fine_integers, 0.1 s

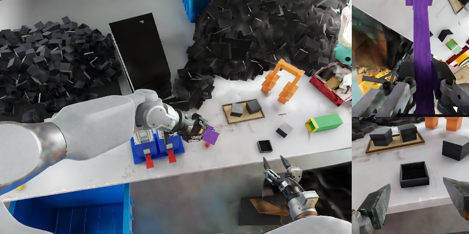R 312 -391 44, 91 -18 -37, -20 -98 -1, 68. L 412 -150 204, -12 -67 -73, 61 -63 48, 18. Camera 119 69 941, 47 -15 -87, -30 -95 0
31199,-39089,4361,25073,-2547,16961,6836,41154,-15021,20433,23290,7371,-4460,1793

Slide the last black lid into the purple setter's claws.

31419,-39176,4345,25077,-2557,16954,6798,41160,-15011,20422,23300,7375,-4455,328
